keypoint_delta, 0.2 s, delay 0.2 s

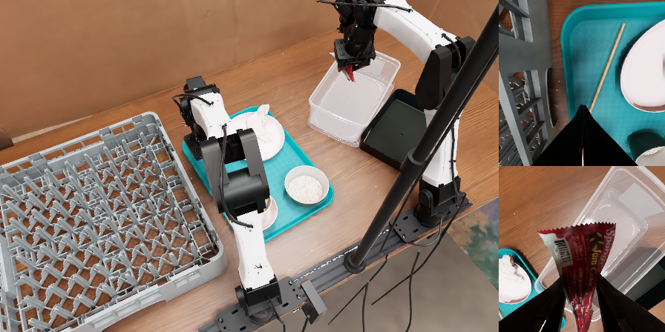R 282 768 825, -1 98 20, 100 0 8, 34. L -108 845 571, -5 99 9, 87 0 49, 0. Camera 941, 0 84 54, 100 0 0

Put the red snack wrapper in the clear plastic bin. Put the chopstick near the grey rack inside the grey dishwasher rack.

R542516528541501502472501490
